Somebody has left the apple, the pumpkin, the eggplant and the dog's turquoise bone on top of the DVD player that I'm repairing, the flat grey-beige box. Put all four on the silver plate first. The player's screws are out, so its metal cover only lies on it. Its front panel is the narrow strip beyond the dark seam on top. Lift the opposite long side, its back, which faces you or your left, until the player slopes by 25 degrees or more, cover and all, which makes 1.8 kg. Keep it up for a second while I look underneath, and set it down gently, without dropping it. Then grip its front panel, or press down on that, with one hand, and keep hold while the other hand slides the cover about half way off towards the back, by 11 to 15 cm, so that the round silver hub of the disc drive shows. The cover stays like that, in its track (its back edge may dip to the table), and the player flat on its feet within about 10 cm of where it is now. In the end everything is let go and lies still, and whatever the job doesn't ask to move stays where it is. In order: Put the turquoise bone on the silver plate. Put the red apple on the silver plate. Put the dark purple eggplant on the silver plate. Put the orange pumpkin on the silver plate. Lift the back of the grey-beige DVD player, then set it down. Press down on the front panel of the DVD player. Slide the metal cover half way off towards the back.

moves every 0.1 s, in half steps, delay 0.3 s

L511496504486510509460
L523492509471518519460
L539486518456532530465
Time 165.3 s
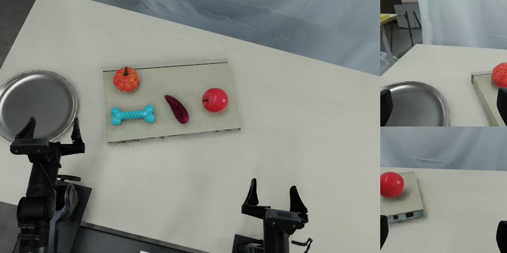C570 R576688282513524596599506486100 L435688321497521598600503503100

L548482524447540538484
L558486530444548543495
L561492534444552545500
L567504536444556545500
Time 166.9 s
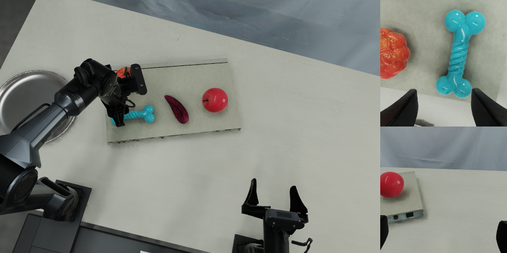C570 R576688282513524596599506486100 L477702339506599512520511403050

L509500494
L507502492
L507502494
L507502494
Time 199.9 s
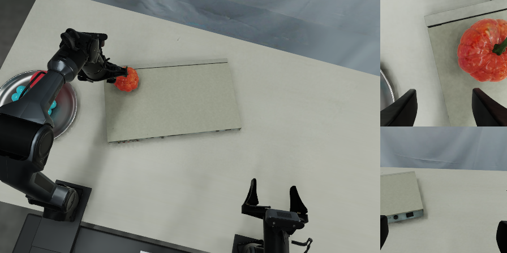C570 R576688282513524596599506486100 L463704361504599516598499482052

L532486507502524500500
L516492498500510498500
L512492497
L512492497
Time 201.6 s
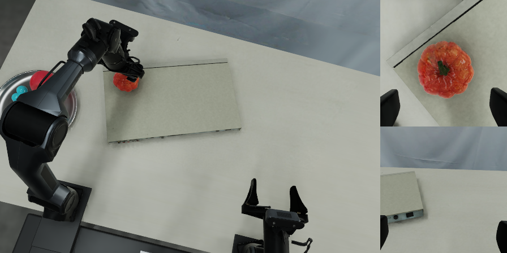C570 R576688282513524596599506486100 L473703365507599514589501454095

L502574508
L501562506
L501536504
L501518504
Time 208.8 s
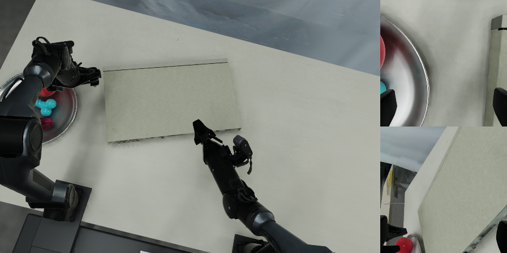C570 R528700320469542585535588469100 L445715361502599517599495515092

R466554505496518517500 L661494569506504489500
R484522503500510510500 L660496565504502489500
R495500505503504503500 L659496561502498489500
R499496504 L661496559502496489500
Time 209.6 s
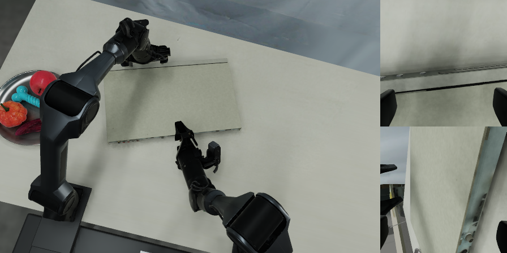C570 R517718323475544586513590458100 L499717387513596524598485508092

L514490497
L507490496
L507488496
L507490496
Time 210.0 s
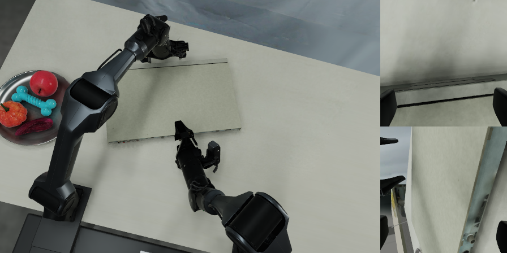C570 R517717323475544586513590458100 L505718389514596524598484510092

L507490496
L507494496
L505496497
L503496497
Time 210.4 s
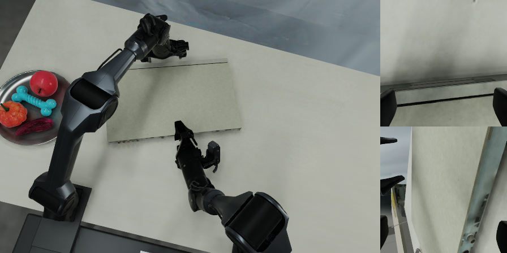C570 R517717323475544586513590458100 L505717389514596524598483510092

hold
hold
hold
R501506504 L502502500500500500460
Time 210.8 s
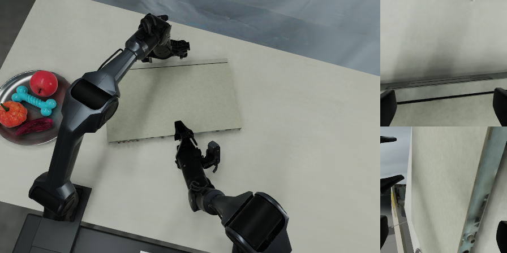C570 R517717323475544586513590458100 L506717388514596523598483510092

R500514508 L504506499500500500460
R498520511 L504512499498500502460
R497522513 L504520499497500503460
R497520515 L502528498497500503460
R500518516 L499534496495500503471
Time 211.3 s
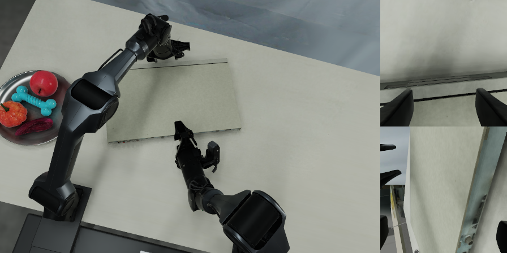C570 R516720324475544586513590458100 L506717388514596523598483510038

R500518518 L499538494493500504489
R500518518 L499542494493500504500
R498514521 L498546490493500506500
R500514520 L495544489491500506500
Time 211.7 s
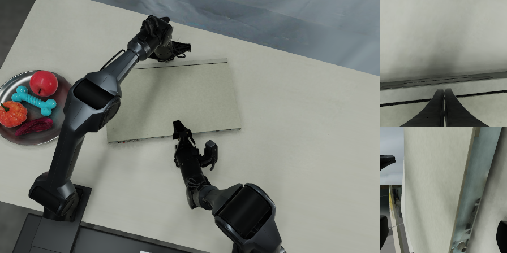C570 R516723325475544586513590458100 L506720388513597521598484511000

R502516520 L493550485489500507500
R502514520 L485558481488500509500
R503514516 L482566473484500510500
R504516509493498497500 L476584466478500513500
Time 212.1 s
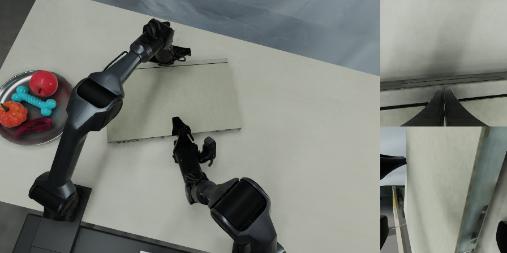C570 R515723329475541587512591460099 L506725387511598518598487511000

R503516505493498497500 L474586465478500513500
R503516505493498497500 L474586465478500513500
R503516505493500497500 L476586466480500513500
R503516505493500497500 L476584466478500513500
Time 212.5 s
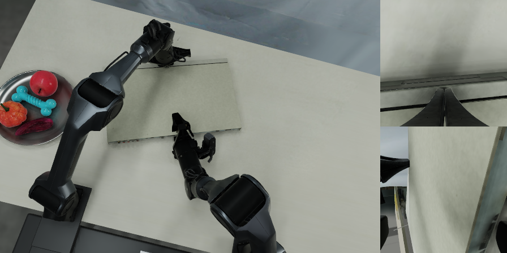C570 R514723332474541588511591461099 L506725387511598518598487511000

R502506510496500499500 L476584466478500513500
R501498514500500500500 L476584464478500513500
R500480520505500503500 L476584466480500513500
R500464527511502506500 L476584466480500513500
R499448531518502508500 L476584466480500513500
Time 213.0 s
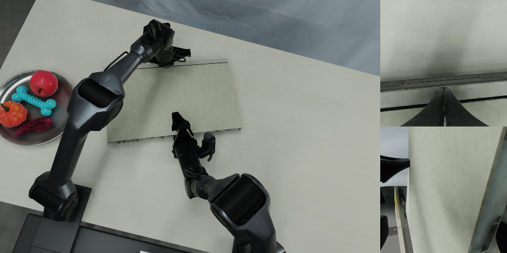C570 R514723332474541588511591461099 L506725387511598518598487511000

R498434535525504511500 L476586466478500513500
R498426539527504512500 L476586464478500513500
R499418543532504513500 L476584464478500513500
R498414546536504515500 L476584466480500513500
R498408548538504514500 L476584466480500513500
R497404550538504514500 L476584466478500513500
R497402550538502514500 L476584464478500513500
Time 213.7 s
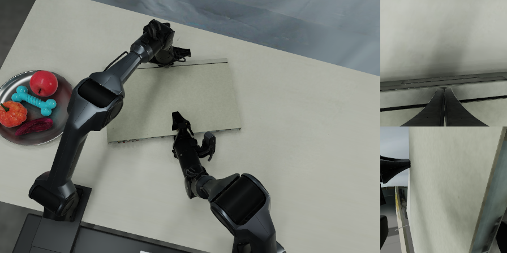C570 R514723333474540588510592462100 L506725387511598518598486511000

R497404550540502514500 L476584464478500513500
R496408548538502514500 L475584462478500513500
R497416540534502513500 L477582462478500513500
R497424533529502510500 L480572465480500513500
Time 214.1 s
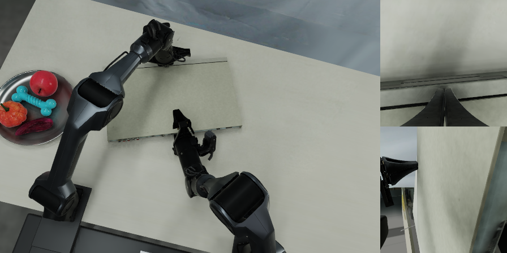C570 R515720336474533591508594468100 L506726387511598519598486511000

R497428531527502510500 L480572465480500513500
R496428530526502508500 L480572465480500513500
R498428529525502509500 L478572464480500513500
R496428530525502509500 L478574464480500513500
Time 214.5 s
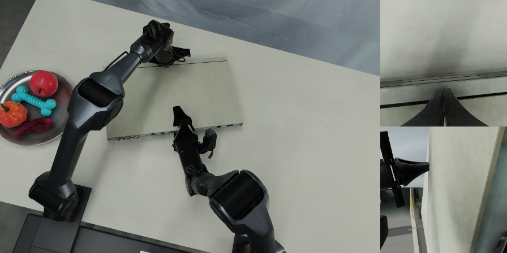C570 R514719337474530592507595470100 L506726387512598519598486511000

R496428530525502509500 L480572465480500513500
R498428529525502509500 L480572465480500513500
R497414531523502509495 L480572465480500513507
R497402533520502508495 L478572464480500513500
R497400533515500505494 L483558471484500510500
R497402531513500503494 L489540476486500509500
R497400533513502503494 L495516489493502504500
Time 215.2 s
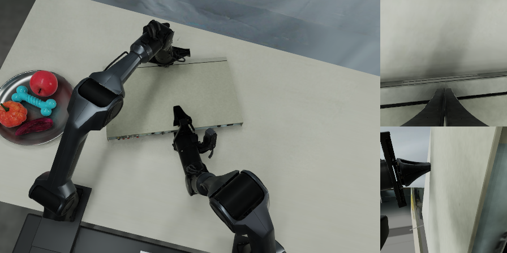C570 R514717337474531591507595470097 L506726388512597519598486511000

R497400533513502503494 L500492498498502500500
R498406535511502504494 L501476504502502500500
R500408535509500502494 L501460512505500497500
R500412537506500501494 L500446518509500496500
